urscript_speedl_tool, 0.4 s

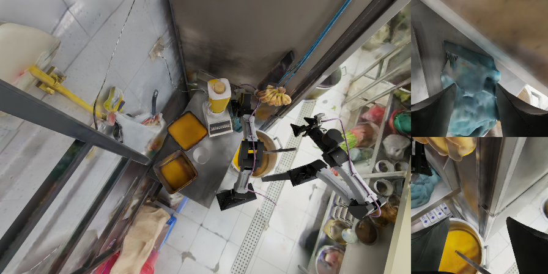R 501 943 341, -40 25 88, 91 0 41, 83. L 212 1093 478, -1 80 61, 98 -12 17, 57. Camera 1156, -1 96 26, 100 1 0

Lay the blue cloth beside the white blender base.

speedl(in_tool([0.000, 0.000, 0.000, 0.00, 0.00, 0.00]), a=5) # right
rq_move(9) # right
speedl(in_tool([0.062, 0.015, -0.113, 0.00, -0.01, 0.01]), a=5) # left
rq_move(89) # left
